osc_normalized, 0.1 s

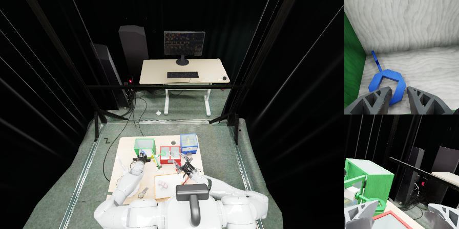R 380 32 238, 77 64 -2, 63 -74 25, 55. L 494 324 54, 79 -2 -61, -10 -99 -11, 17. Camera -57 72 1274, 64 -1 -77, -3 -100 -1

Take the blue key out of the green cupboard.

[0.000, 0.000, 0.000, 0.000, 0.000, 0.000, -0.40, 0.012, -0.002, -0.009, 0.000, 0.000, 0.000, 0.60]
